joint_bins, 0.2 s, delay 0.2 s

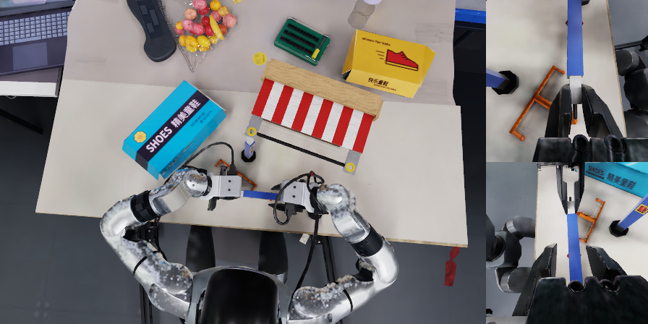R joints -52 -62 26 -25 43 49 64, 239 -45 108, -4 76 -65, 100 4 -2, 36. L joints -55 65 -37 -30 -47 54 -51, 236 48 64, 4 -67 -74, -100 -6 1, 12. Camera 154 24 919, 19 3 -98, 17 -99 1

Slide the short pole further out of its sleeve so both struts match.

131 138 137 130 120 123 122 108 128 128 128 128 128 128 128 0
